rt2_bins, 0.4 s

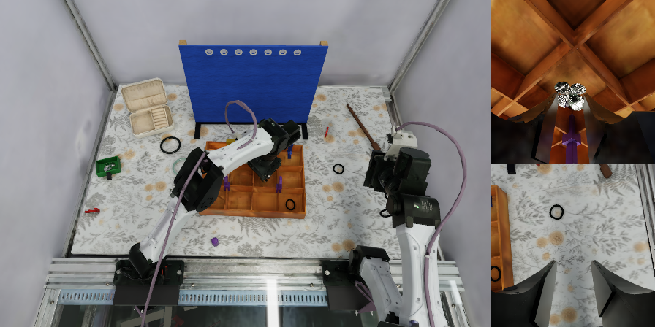R 228 -336 222, 80 -11 -60, -14 -99 -1, 41. L 312 -41 51, 18 18 -97, 70 -71 0, 30. Camera -176 25 981, 50 0 -87, 0 -100 0

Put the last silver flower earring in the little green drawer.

0 128 128 128 128 128 128 143 112 163 162 126 130 123 181
